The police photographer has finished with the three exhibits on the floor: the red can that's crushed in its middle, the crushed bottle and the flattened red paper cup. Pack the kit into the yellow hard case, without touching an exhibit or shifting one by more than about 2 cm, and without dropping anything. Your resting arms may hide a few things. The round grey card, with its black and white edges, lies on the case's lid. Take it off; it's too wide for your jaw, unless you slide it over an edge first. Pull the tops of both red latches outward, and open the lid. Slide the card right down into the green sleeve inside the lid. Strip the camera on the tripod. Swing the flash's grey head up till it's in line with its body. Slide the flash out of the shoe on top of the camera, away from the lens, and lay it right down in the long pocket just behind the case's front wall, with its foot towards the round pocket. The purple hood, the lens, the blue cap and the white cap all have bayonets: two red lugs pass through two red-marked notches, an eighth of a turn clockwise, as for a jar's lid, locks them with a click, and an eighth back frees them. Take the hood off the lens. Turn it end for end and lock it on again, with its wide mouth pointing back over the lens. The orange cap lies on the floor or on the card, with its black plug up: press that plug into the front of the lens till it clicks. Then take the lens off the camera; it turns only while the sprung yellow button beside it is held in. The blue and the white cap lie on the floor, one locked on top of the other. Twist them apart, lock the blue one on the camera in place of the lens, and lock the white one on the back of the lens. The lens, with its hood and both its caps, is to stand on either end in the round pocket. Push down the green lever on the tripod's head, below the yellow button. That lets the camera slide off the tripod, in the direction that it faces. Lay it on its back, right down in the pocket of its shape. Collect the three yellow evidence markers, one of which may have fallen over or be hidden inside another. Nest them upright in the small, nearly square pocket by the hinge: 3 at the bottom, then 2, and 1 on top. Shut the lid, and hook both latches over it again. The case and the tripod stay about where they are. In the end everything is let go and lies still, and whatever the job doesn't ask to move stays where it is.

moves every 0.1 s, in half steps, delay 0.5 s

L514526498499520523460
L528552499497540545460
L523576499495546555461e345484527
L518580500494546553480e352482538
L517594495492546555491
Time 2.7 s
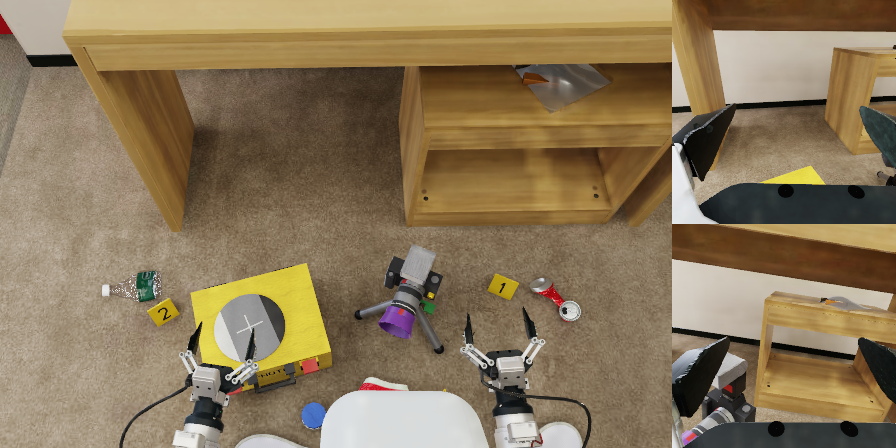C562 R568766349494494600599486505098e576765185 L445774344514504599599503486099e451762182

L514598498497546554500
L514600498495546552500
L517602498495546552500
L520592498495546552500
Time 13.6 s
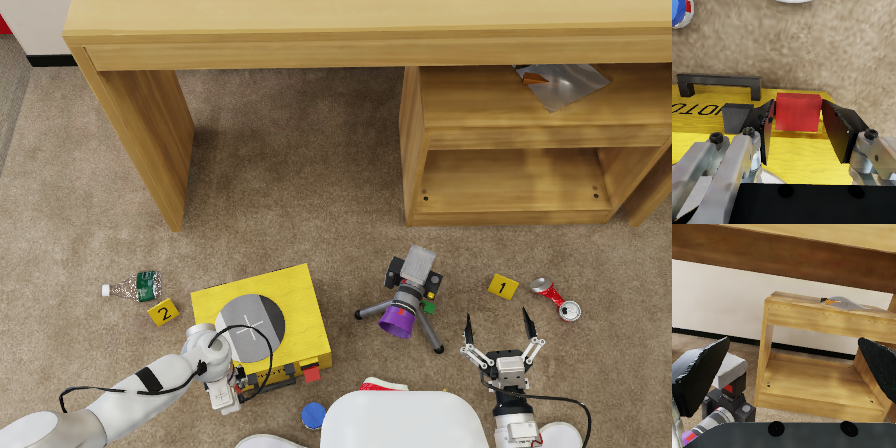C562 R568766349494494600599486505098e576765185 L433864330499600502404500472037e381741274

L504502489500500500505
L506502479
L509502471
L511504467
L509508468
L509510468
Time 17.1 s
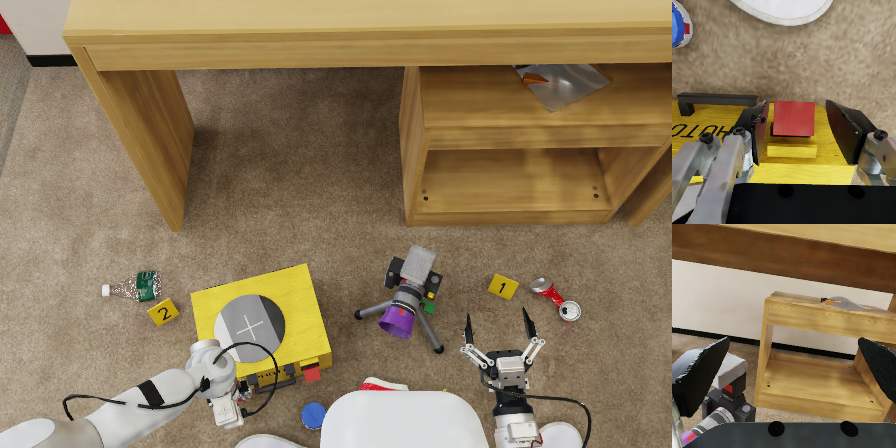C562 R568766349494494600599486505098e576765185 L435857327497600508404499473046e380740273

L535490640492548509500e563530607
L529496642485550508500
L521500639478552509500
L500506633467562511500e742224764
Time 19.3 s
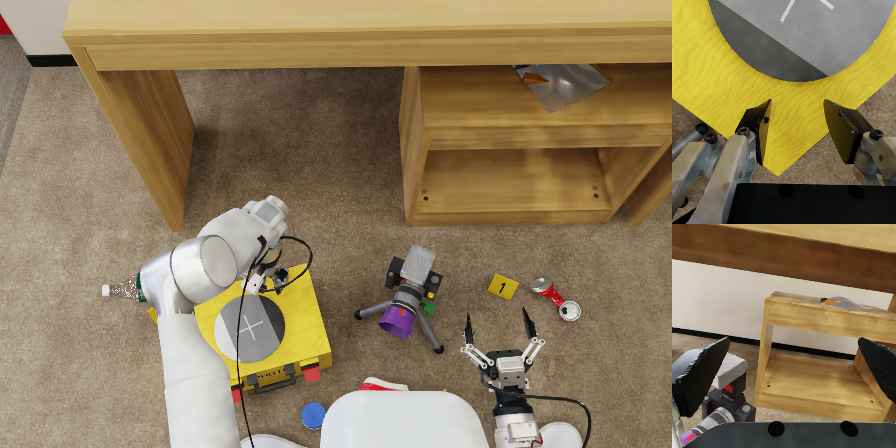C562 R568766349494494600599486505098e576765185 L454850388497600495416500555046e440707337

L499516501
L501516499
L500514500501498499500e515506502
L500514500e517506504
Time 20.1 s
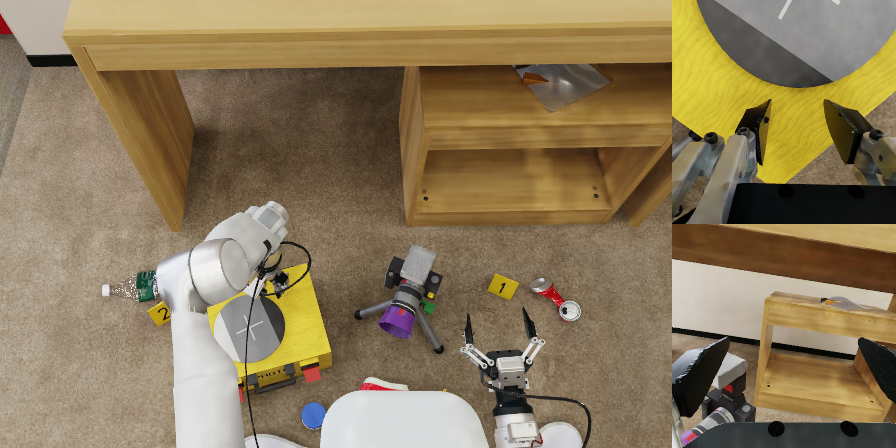C562 R568766349494494600599486505098e576765185 L454856388498600495416501554046e444711338

L500512500
L501512501
L500512500
L501512499
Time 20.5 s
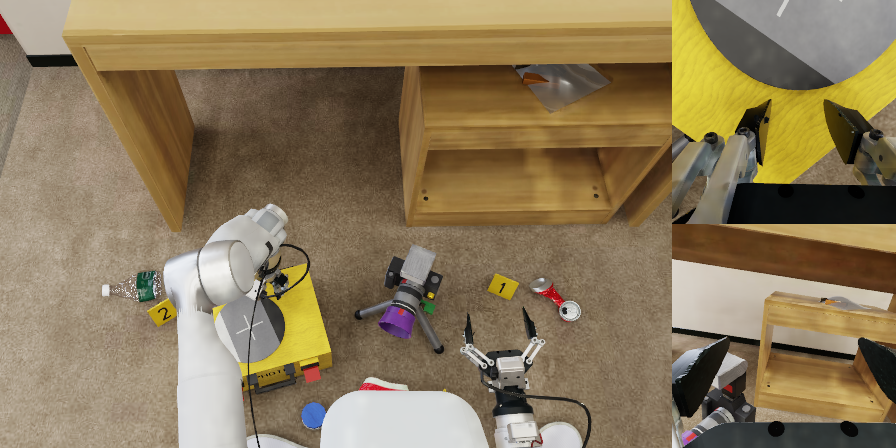C562 R568766349494494600599486505098e576765185 L453858388497600495416500554046e446712339

L500510500
L500510500
L500510500
L500500500
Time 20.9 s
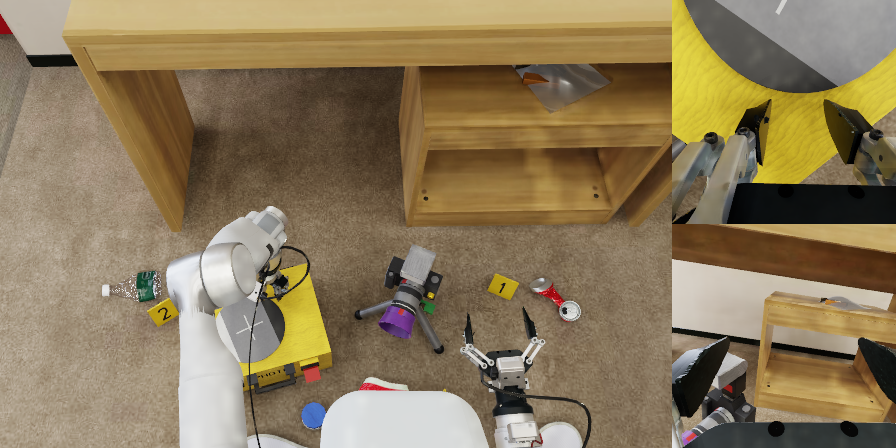C562 R568766349494494600599486505098e576765185 L453860388497600495416500554046e446714339

L500500500
L500498500
hold
hold
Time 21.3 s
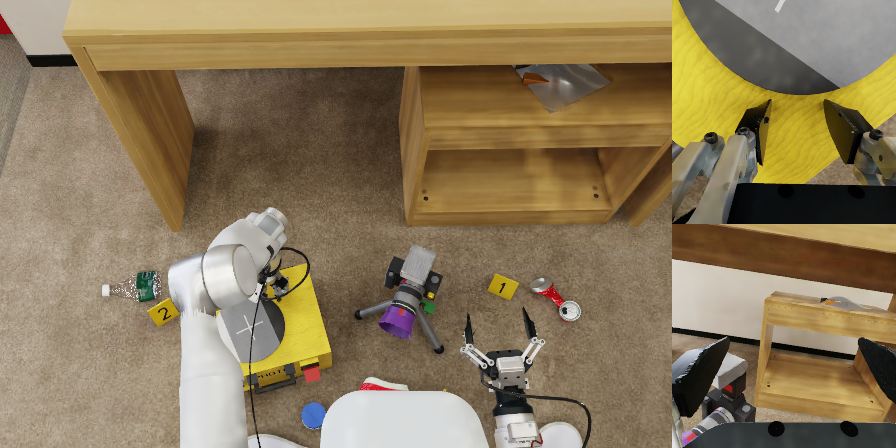C562 R568766349494494600599486505098e576765185 L453861388497600495416500554046e446715339

L500500500
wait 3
L494506487
L487508474
L475506453
L464504438
L460506431
L462508432
L463510431
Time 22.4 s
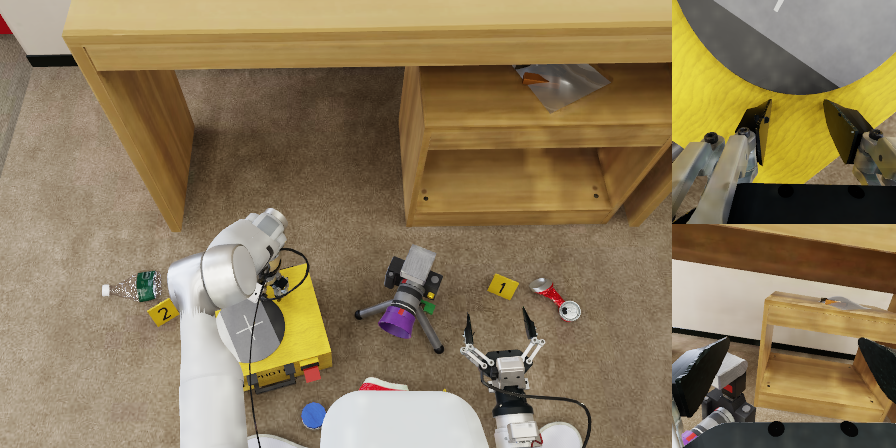C562 R568766349494494600599486505098e576765185 L452861387498600496416500555045e445714338

L461510428
L462506430
L464502435
L471498446
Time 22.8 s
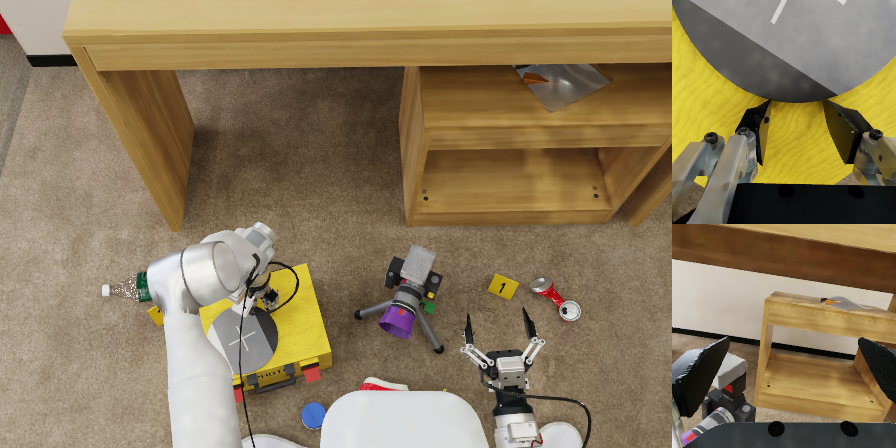C562 R568766349494494600599486505098e576765185 L445861377498600497416500554045e438708337

L482500468
L487502479
L488504484
L486504481e500496500
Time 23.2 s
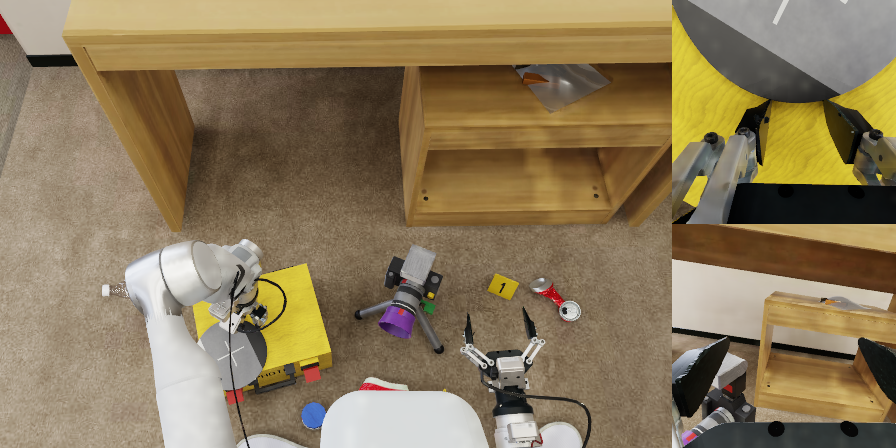C562 R568766349494494600599486505098e576765185 L440861368498600496416500554045e433705335

L486504481e503496500
L486504478
L487502477
L487504477
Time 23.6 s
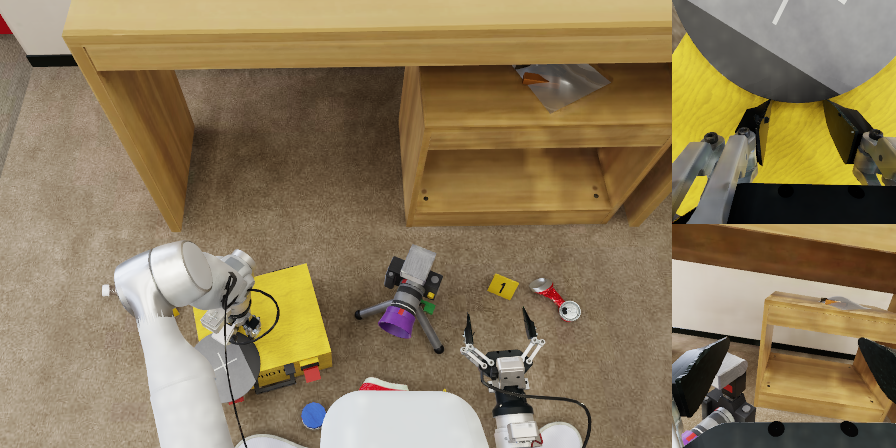C562 R568766349494494600599486505098e576765185 L437861363498600495416501554045e431703334

L490500482
L492500488
L493502493
L496504498
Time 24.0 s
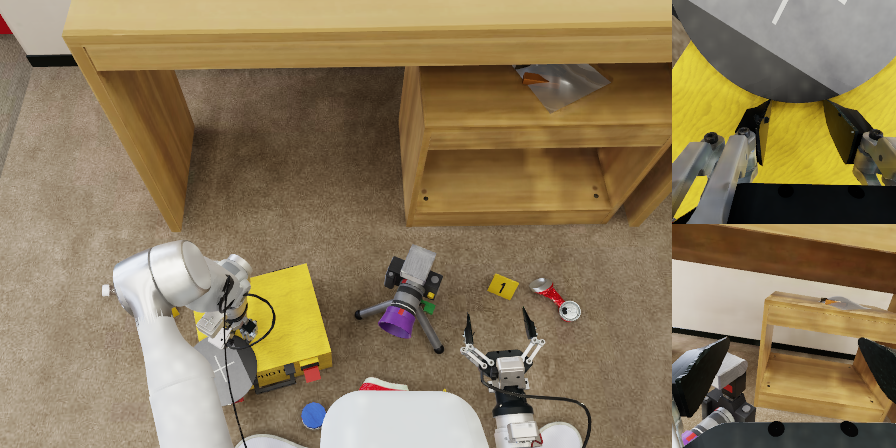C562 R568766349494494600599486505098e576765185 L436861360498600496416500554045e431702334

L496506498
L500500500
hold
hold
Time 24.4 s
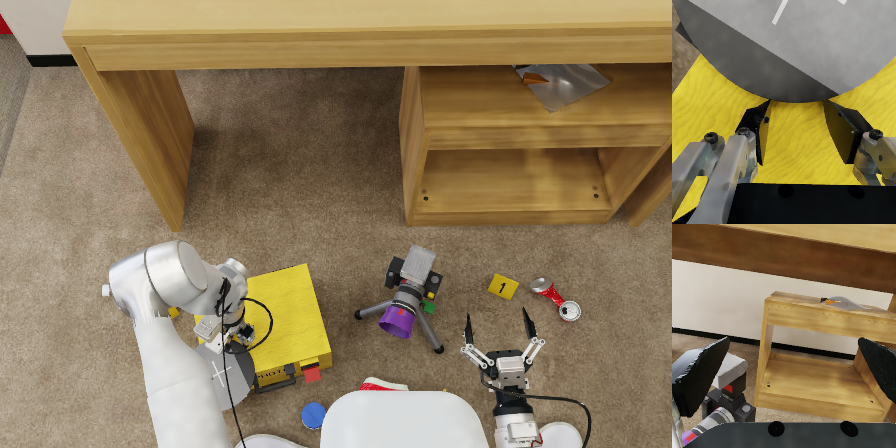C562 R568766349494494600599486505098e576765185 L435861358498600495416501554045e429700333

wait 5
L499466501502496496500
L497432503505494493500
L477438483514478474500
L466468453520464456500
L444484419516454451500
L457480421517454450500e337514355
L462478430520456450500e351532335
L465482427519454449500
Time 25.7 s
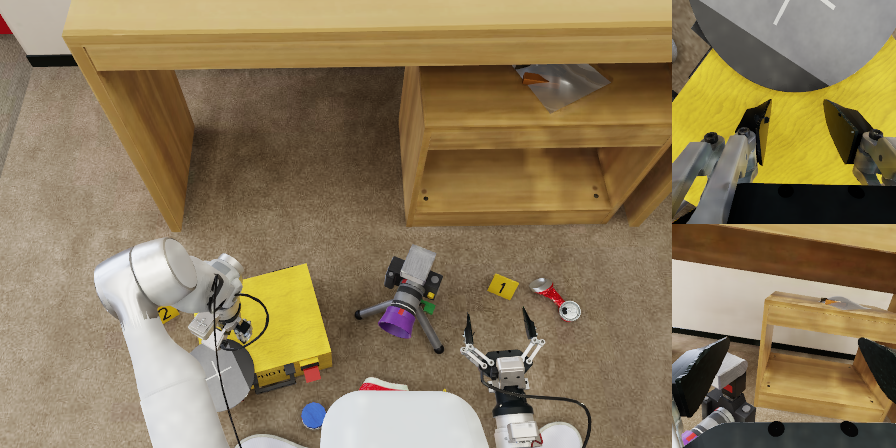C562 R568766349494494600599486505098e576765185 L435851361507600502413505550045e420695326

L469484431517454450500
L466488431516454451500e427570327
L466494434517454453500e447584325
L468498440519452452500
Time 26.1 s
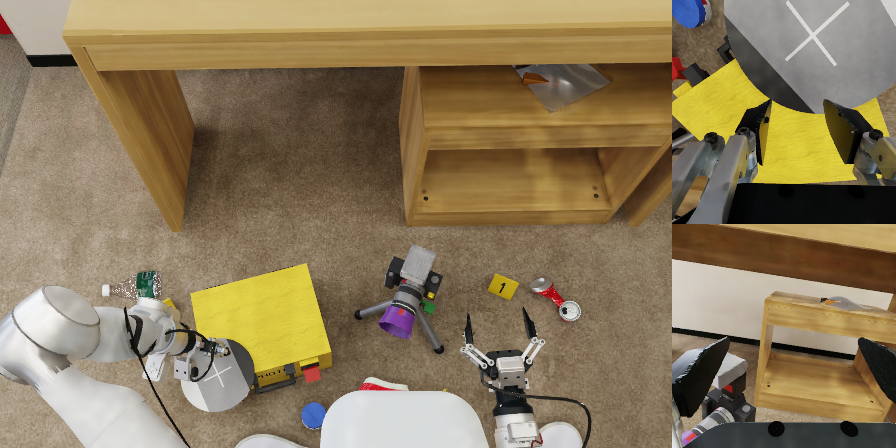C562 R568766349494494600599486505098e576765185 L425848346537590522408532523045e392695301

L474502446517456456500
L480506465510472472500
L486516454509472471500
L487516452515462460500
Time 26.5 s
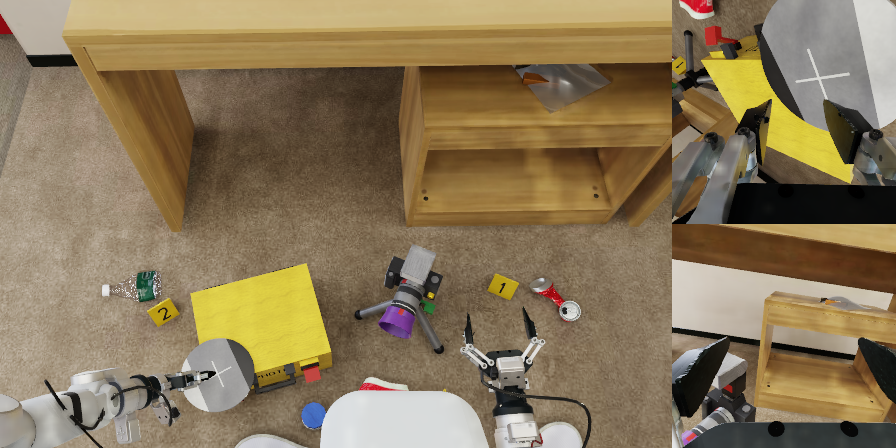C562 R568766349494494600599486505098e576765185 L420845331556566550425566499045e376708273

L490536429514458456500
L497544433514456456500
L502546439514456456500e520632365
L494544454517450453500e532624295
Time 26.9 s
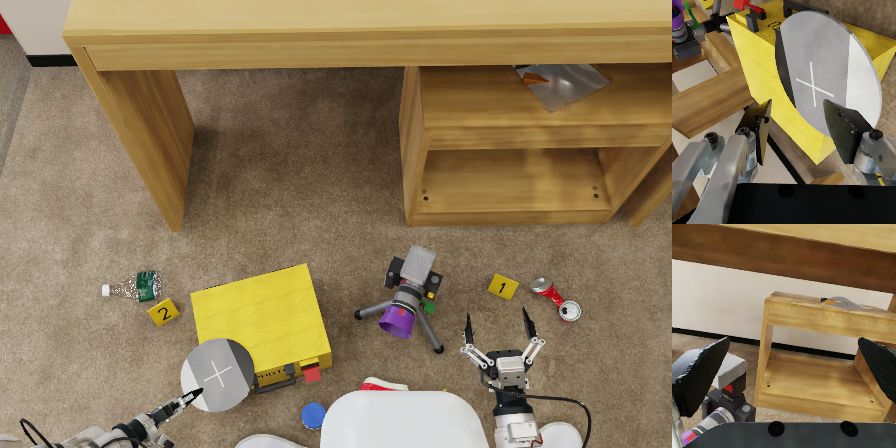C562 R568766349494494600599486505098e576765185 L416844324555543572447584490045e377724270

L487548458523440448500e569640252
L476538460520448459500e564612291
L452528457513456472500e553576330
L435518456505466488500e536540375
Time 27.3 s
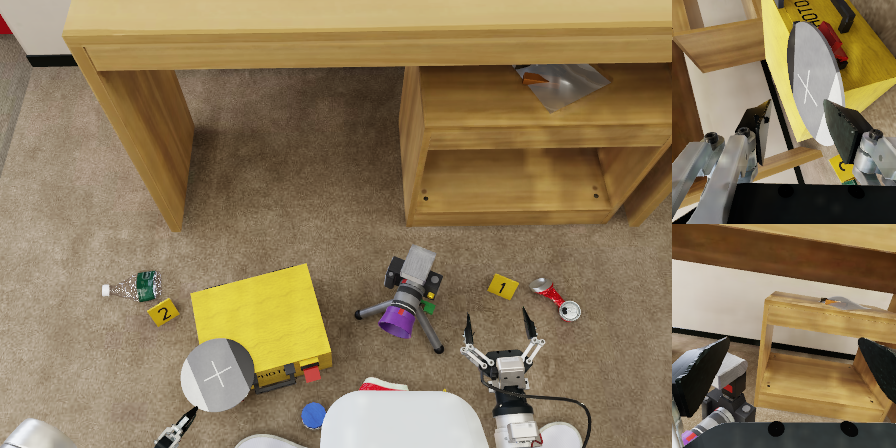C562 R568766349494494600599486505098e576765185 L417851313544524586475596486045e382746267

L442508468501478499500e518512430
L472500493503492503500
L494496505
hold
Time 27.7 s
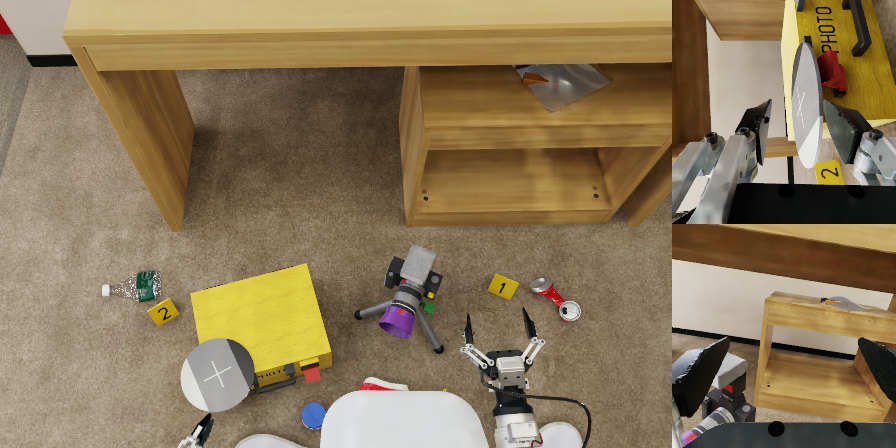C562 R568766349494494600599486505098e576765185 L423856312534509593497600491045e386758250

hold
hold
hold
hold
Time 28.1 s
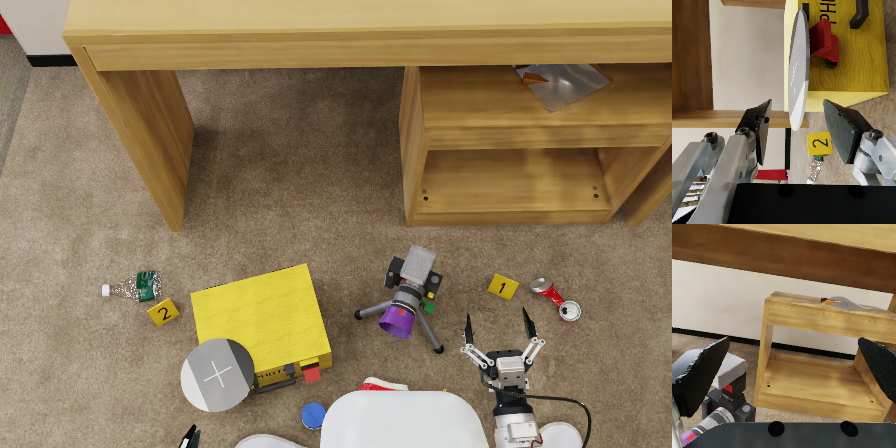C562 R568766349494494600599486505098e576765185 L415857308525509596499600492045e389761239

hold
L507502529
L514504552
L515500559
L513500548e505504493
L512502538e505506485
L507500532
L506500516499500499460
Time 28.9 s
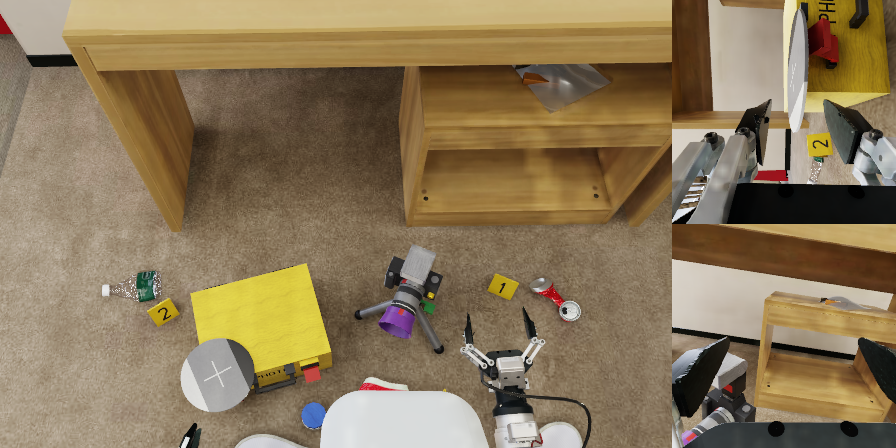C562 R568766349494494600599486505098e576765185 L416857313525509596498600492045e390762239

L505500506499500499460
L503500503499500499466
L501500501500500500485
hold
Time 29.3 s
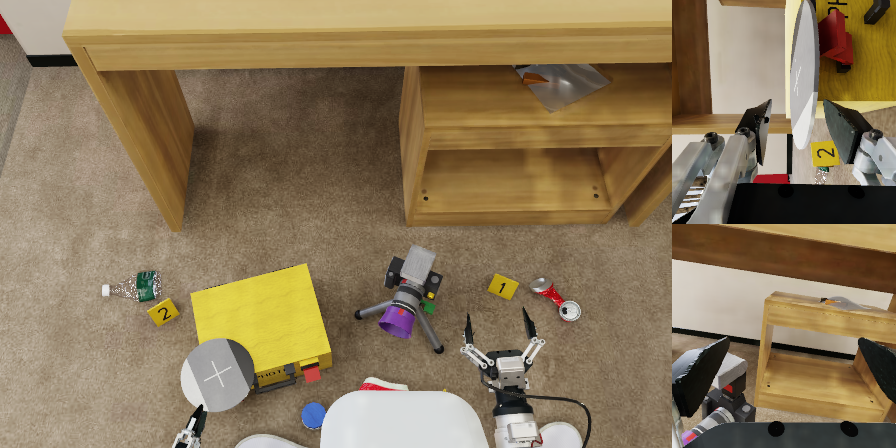C562 R568766349494494600599486505098e576765185 L418857321525508596498600492045e390763239

hold
hold
hold
hold
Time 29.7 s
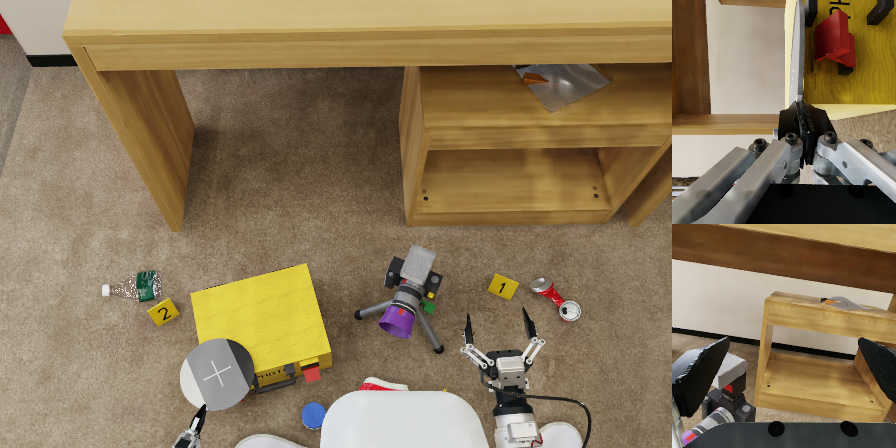C562 R568766349494494600599486505098e576765185 L419858321525509596498600492004e390762239

hold
hold
L501478501
L500456500
L499464499e484472485
L503488497e498492486
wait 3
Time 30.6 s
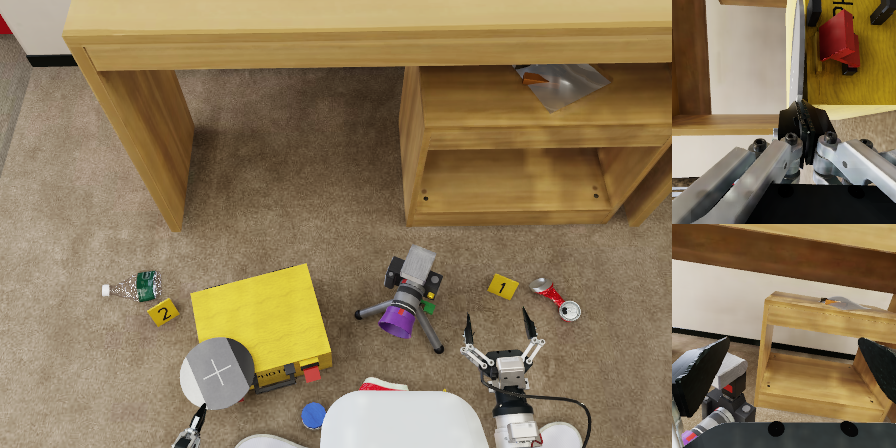C562 R568766349494494600599486505098e576765185 L418853322526509596497600492004e389760239

R451530506501486492460 L469470538497486505497
R403558511500472482460 L437440577495472512497
R377578512500464479460e585528548 L427410596496468514497
R376576511501464477476e591532558 L439406591494468511497
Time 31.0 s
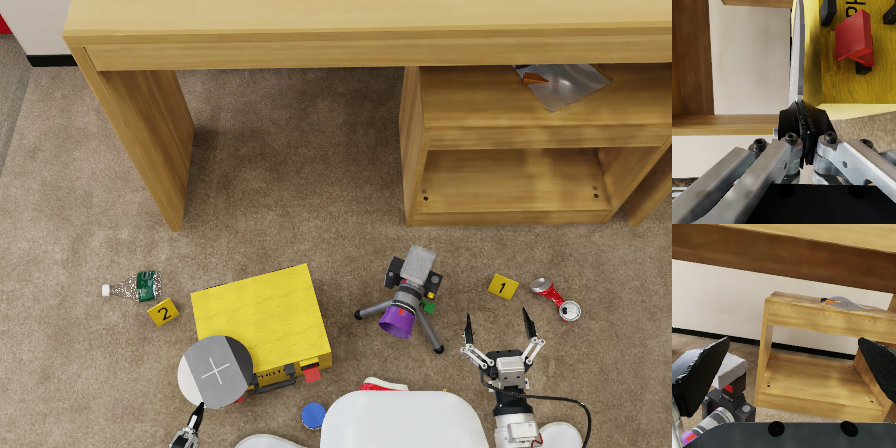C562 R568766349494494600599486505098e577765186 L419852321526509596498600492004e386756238

R371580505502462472488 L448400583491470505497
R371576502505462472495 L452392585491470502497e469408525
R375574498506462471500 L464384580489472496497e474396534
R377576494505462469500 L474378576489474491497
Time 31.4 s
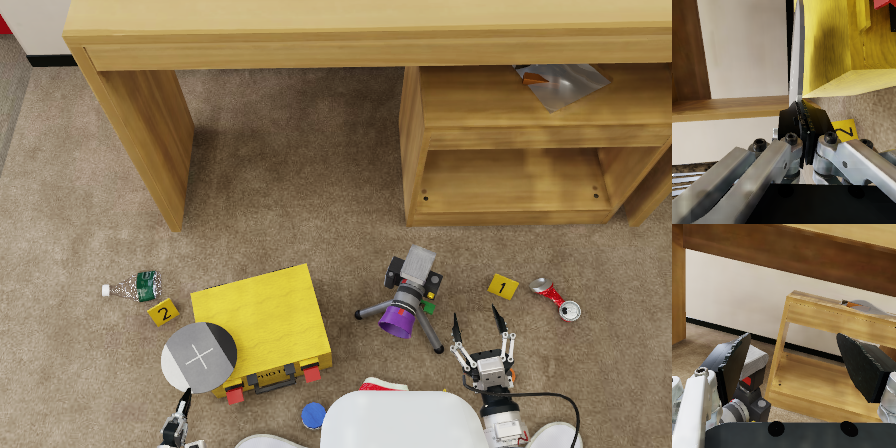C562 R554775351479494598595476519058e582769190 L407843334508514599491599487004e382747240

R382580490506462465500 L493368570487480488497
R382582487508462464500 L505368563484484485497
R386586483511460461500 L531364556478490482497
R389588480512460460500 L547364547476492479497
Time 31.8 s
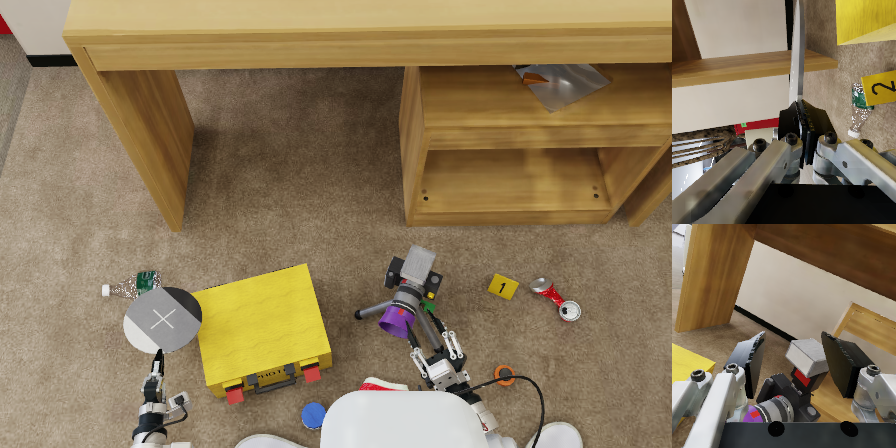C562 R528790351454499589580457541046e593776202 L394824349484522596493597476004e376727247

R398594478514462456500 L572366527469498477497
R399598477516462451500 L583372512465502475497e611290484
R409602479517462450500 L596380490457508479497e629312450
R416604481519462449500 L599392474452512481497
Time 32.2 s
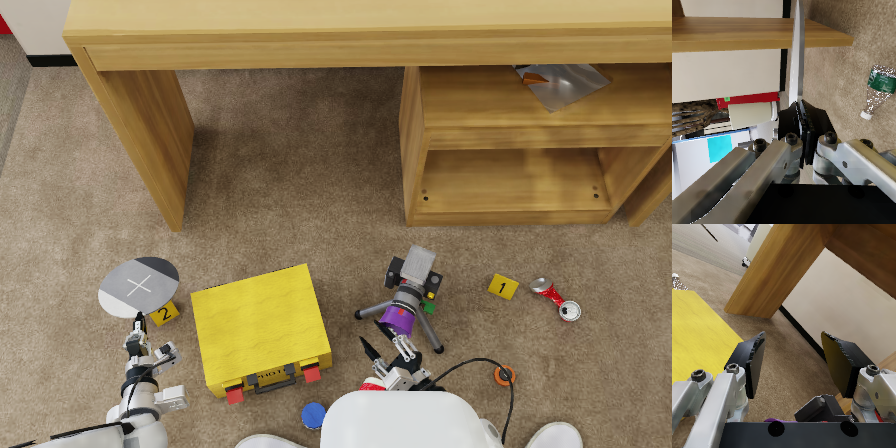C562 R502809347430511571547433557046e596784217 L392797362473541587510591461004e379690259

R429608483522464446500 L602404452447512485497
R437606486525464446500 L596414439444512488497
R450606491526466445500 L554442471469508495497
R456606496526468445500 L511468506
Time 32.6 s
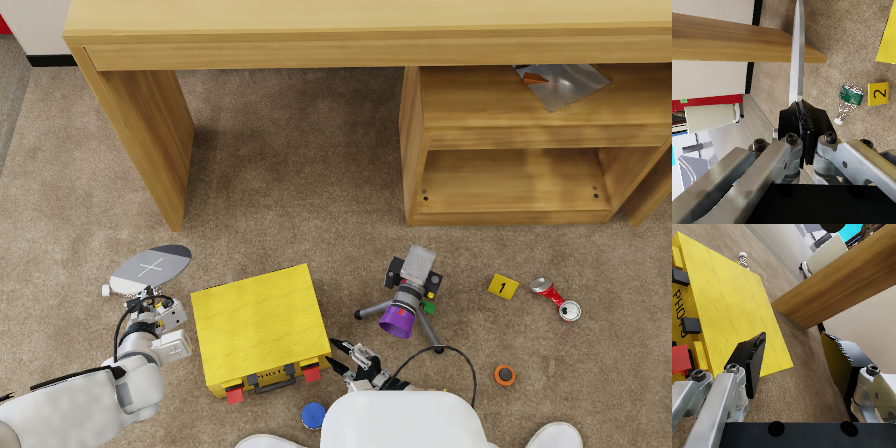C562 R485827343422528555510418556046e596790230 L406778362481566573524575438004e395658259

R470560497515482468500 L496496504
R485516498503494492500 L496500501
L496498501
hold
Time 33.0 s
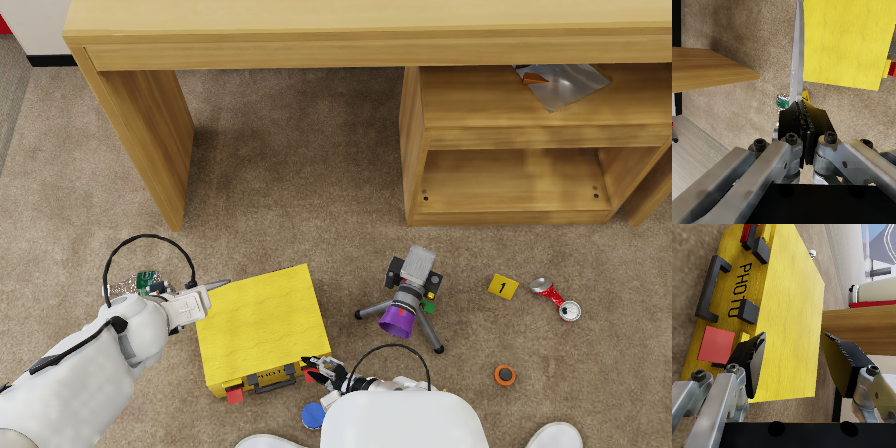C562 R473852340427554542458416535046e592795246 L424763352493588546524546415004e414640248

hold
hold
hold
R480520510497504497500
